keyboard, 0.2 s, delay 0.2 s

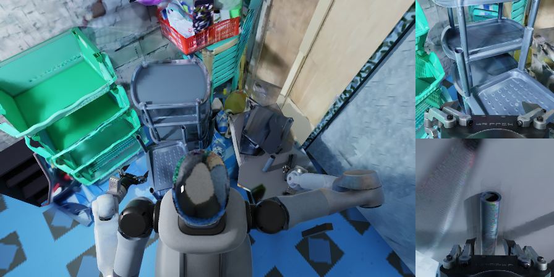R 492 1348 521, 19 82 55, -95 0 32, 44. L -345 1149 443, 21 58 79, 96 4 -29, 103. Camera 1370, 0 88 47, 100 0 0

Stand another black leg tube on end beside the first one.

R> x31
